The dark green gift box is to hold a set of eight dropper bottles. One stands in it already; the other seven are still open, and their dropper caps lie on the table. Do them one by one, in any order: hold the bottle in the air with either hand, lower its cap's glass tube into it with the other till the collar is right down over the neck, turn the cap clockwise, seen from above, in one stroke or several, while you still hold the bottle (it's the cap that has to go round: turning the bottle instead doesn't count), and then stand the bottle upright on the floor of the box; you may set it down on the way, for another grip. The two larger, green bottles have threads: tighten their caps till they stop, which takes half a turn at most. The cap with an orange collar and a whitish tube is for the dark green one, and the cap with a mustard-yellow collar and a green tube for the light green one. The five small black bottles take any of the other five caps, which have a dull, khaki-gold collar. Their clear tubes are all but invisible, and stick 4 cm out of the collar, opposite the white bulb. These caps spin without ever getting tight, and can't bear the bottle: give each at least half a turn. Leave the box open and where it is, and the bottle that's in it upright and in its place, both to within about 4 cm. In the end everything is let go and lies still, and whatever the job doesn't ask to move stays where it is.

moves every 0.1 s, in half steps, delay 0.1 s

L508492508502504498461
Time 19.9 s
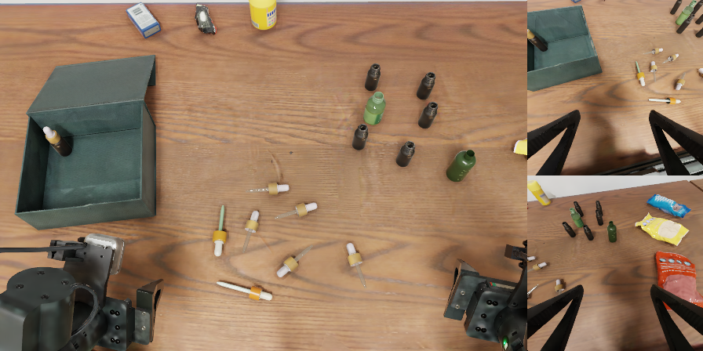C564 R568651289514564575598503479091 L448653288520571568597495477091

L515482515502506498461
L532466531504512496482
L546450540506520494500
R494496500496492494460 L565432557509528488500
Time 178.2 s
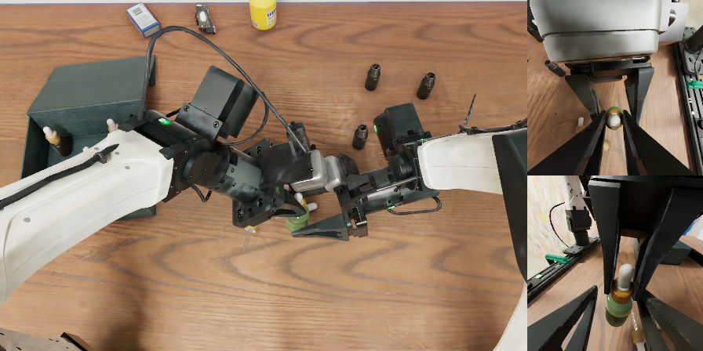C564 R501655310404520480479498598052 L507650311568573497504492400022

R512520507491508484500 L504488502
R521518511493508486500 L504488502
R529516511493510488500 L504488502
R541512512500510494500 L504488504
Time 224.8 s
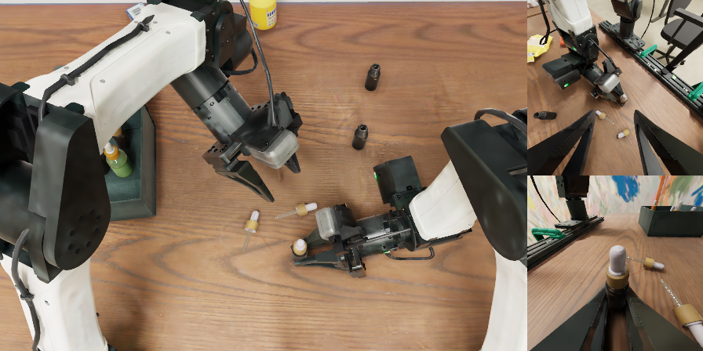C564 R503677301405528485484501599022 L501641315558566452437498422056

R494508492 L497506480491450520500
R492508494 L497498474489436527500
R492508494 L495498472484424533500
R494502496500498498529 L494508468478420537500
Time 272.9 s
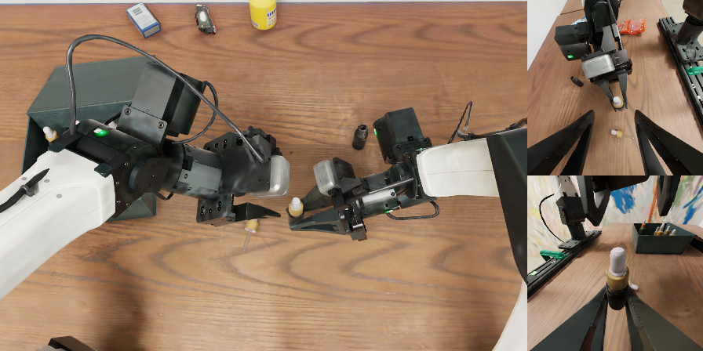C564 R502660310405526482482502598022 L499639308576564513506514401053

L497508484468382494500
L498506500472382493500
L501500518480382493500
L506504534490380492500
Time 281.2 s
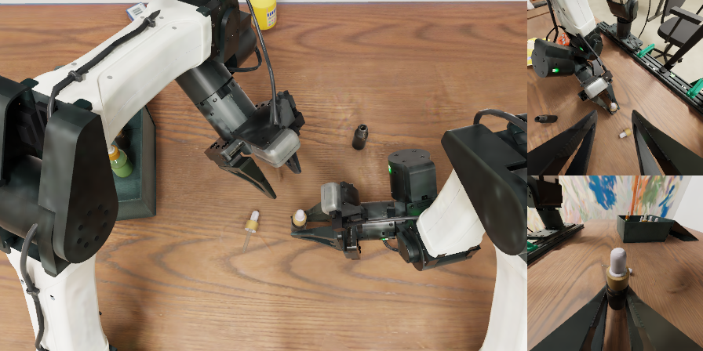C564 R503674312403524503503499600022 L501639314555565448432499426046

R500534494494502496490 L500502500498492504511
R498526498 L500504500498482508511
R498522498 L500510498495464514505
R498520496494500496490 L498508490491450520500
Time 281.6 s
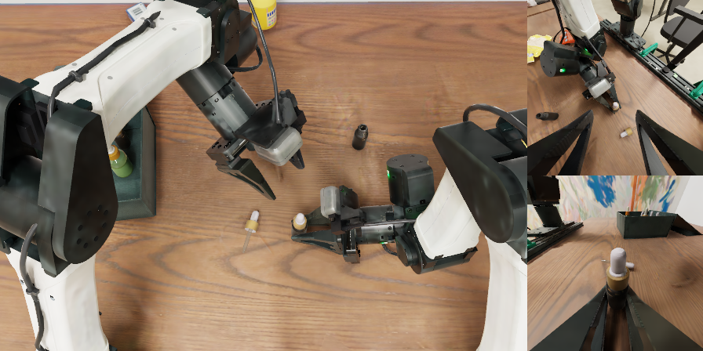C564 R503675311403525503503500600022 L502642315557567453437498422056

R498520496 L497502486487434527500
R498518498 L495502484484424533500
R498512500498500498529 L493510482478418537500
R498502502500500498529 L495518478474414539500
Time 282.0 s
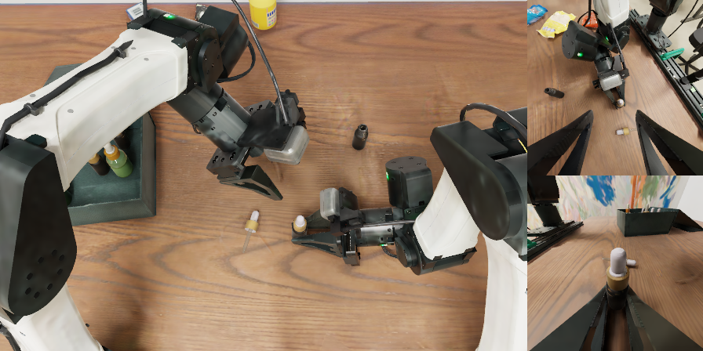C564 R503677311403526503503503600032 L502642317563573474468494406056

R498496502502500500517 L493524480474412539500
R498496502 L491526484474410539500
R506494502 L489526488478408539500
R516492501 L488526493482408539500
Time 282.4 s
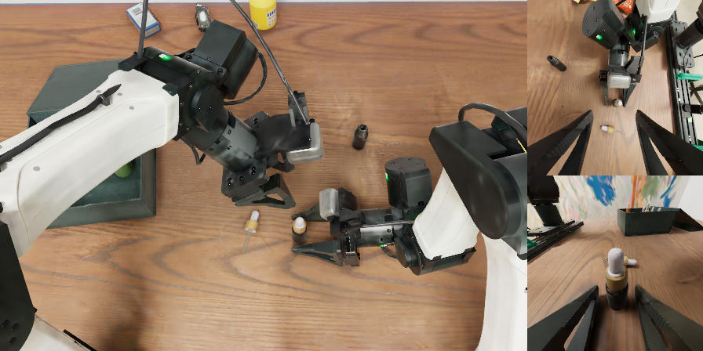C564 R503677311403526503503502600049 L503645315558581491509482402056

R530486503 L486526495484408539500
R542482502504502500500 L484526499488406539500
R556474507508510502500 L482526501490406539500
R563464511514518501500 L480526505494406538500
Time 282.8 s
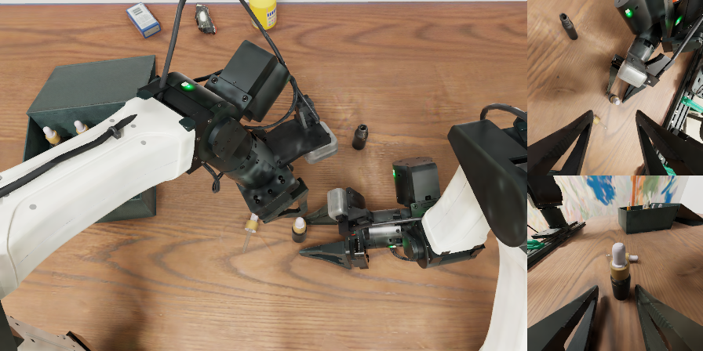C564 R509677310404527503505508600049 L504649314542591503551479417056

R560456505514524501500 L480524507496406536500
R554452499512526501500 L482522509498406538500
R544460500508524502500 L489520515500408536500
R536470502502522502500 L493520516502412534500
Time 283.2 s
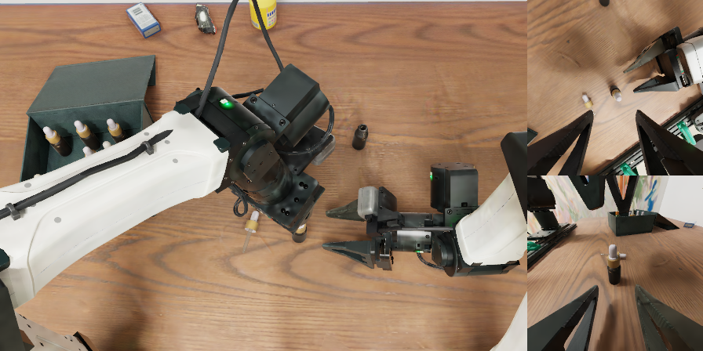C564 R517670310405526517518501598049 L503653312520597510584488446056

R528480503498520500500 L502526510505430526500
R524484501496516500500 L512532501509450518500
R522484503496516500500 L512528495511468512500
R522484503500514500500 L510520498510482508500
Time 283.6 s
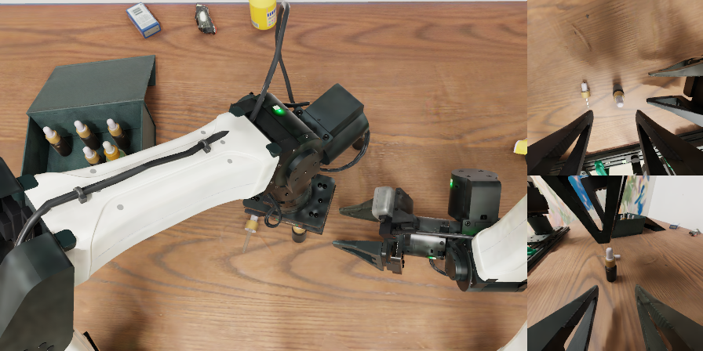C564 R520668310406526524525502597049 L504657311507599511595497470056

R516486501500512500500 L506510504510488506500
R512490501500508500500 L498510506510494506500
R508494502 L498508506510496506500
R508494504 L496506506508498506500
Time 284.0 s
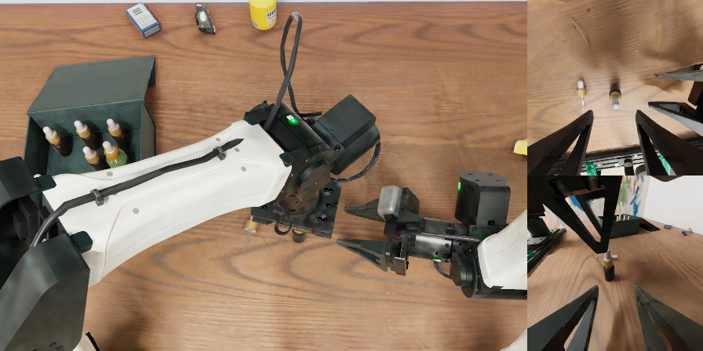C564 R522667310407526527529502596049 L505658310506599513597497475056

R508494502 L496506504508498506500
R508494502 L496506504508500506500
R506494502 L496506504506500504500
L492508500
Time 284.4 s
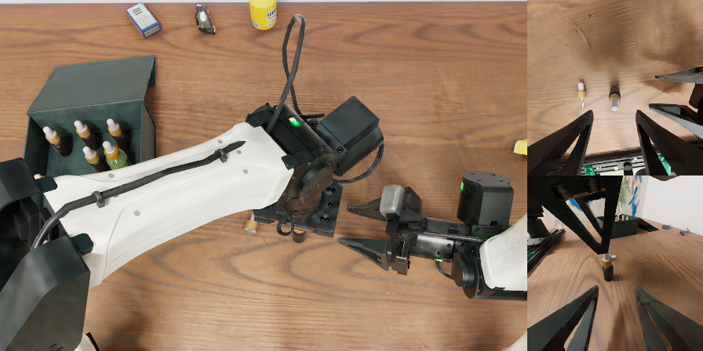C564 R522666311408526529530502595049 L506658311505599516597499476056

L492508498
L494506496
hold
hold
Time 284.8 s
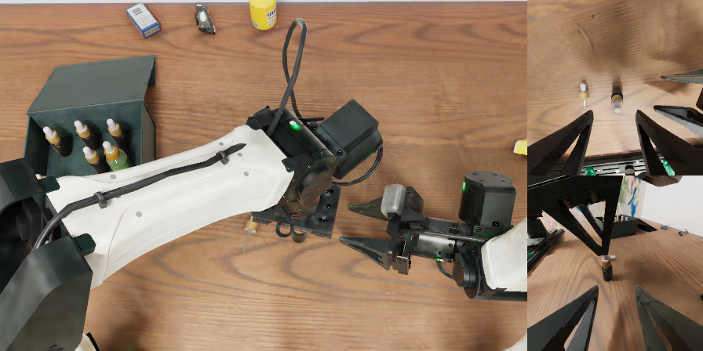C564 R523666311408526529531502595049 L505659311503599516597501476056

hold
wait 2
L504510500
L506522502
L506542500
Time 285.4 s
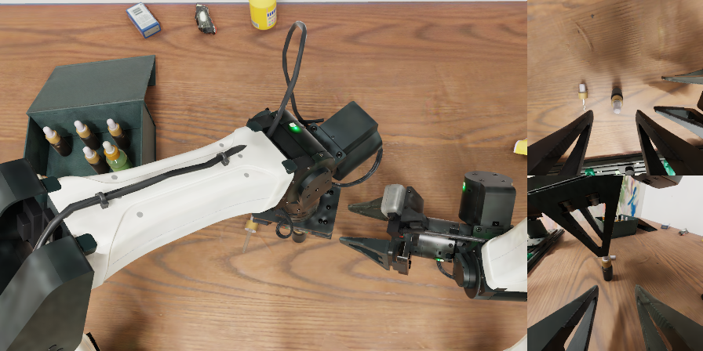C564 R523666311408526529531502595049 L505660311504598517597500476056

L504556498
L498562496
L496560496
L496550496
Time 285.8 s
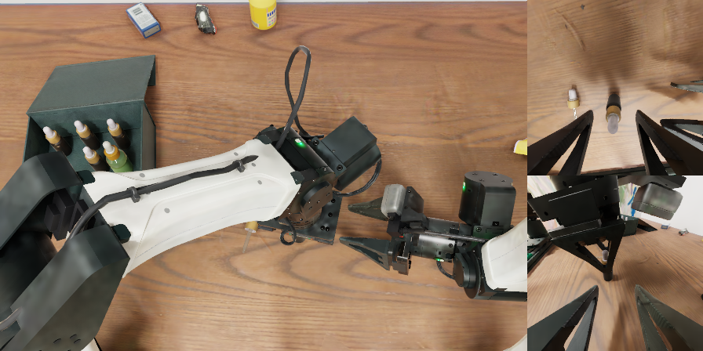C564 R523666311408526529531502595049 L506669312505598517597499476056

L496542496
L496524496
L498512496
L500506498
